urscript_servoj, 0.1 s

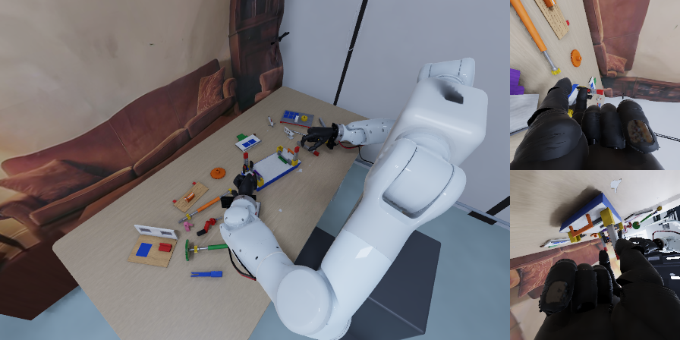R joints -113 -52 82 -91 -52 -37 -29, 347 -180 104, 3 95 -33, -97 -6 -24, 25, tips 8 -131 188, 6 -165 191, -6 -136 119, 4 -135 105, 26 -135 103. L joints 77 -28 -47 -92 127 9 38, 457 208 125, 63 -8 -77, 12 -97 21, 25, tips 16 135 191, 19 171 188, -2 143 106, 14 142 90, 39 133 86. Camera 75 610 843, 39 -54 -75, -81 -59 0
servoj([-1.9745, -0.8995, 1.4226, -1.5808, -0.9144, -0.6440, -0.5047]) # right
rq_move(183) # right
set_thumb([0.008, -0.131, 0.188]) # right
set_index([0.006, -0.165, 0.191]) # right
set_middle([-0.006, -0.136, 0.119]) # right
set_ring([0.004, -0.135, 0.105]) # right
set_little([0.026, -0.135, 0.103]) # right
servoj([1.3508, -0.4907, -0.8185, -1.6083, 2.2239, 0.1647, 0.6682]) # left
rq_move(187) # left
set_thumb([0.016, 0.135, 0.191]) # left
set_index([0.019, 0.171, 0.188]) # left
set_middle([-0.002, 0.143, 0.106]) # left
set_ring([0.014, 0.142, 0.090]) # left
set_little([0.039, 0.133, 0.086]) # left

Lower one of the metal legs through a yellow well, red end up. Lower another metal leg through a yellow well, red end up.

servoj([-1.9548, -0.8824, 1.4181, -1.5610, -0.9580, -0.6669, -0.5292]) # right
rq_move(176) # right
servoj([1.4098, -0.4528, -0.8372, -1.6122, 2.1721, 0.2097, 0.6506]) # left
rq_move(179) # left
set_thumb([0.017, 0.135, 0.191]) # left
set_index([0.019, 0.170, 0.187]) # left
